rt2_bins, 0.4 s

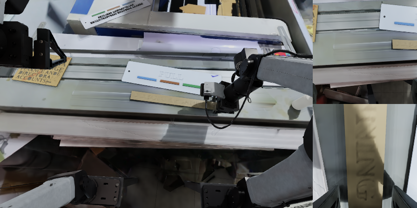R 315 -202 16, 0 25 -97, 99 -10 -3, 56. L 269 270 323, 49 -2 -87, -3 -100 1, 98. Camera 57 3 565, 42 4 -91, 5 -100 -3

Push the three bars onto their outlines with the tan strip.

0 127 125 144 128 128 128 107 128 128 128 128 128 128 0
